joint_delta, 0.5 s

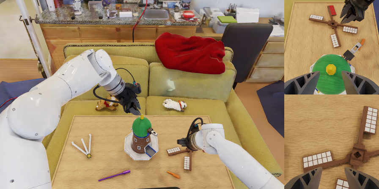R joints -65 -32 57 -111 115 48 -60, 484 -251 145, 49 6 -87, -1 -100 -8, 34. L joints -29 -76 49 -54 -84 11 -69, 541 -4 350, -2 -53 -85, -100 3 0, 29. Camera -36 18 979, 73 -5 -68, -5 -100 2

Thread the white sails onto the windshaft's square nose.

R572467426588559474426501 L500500500500500500500501
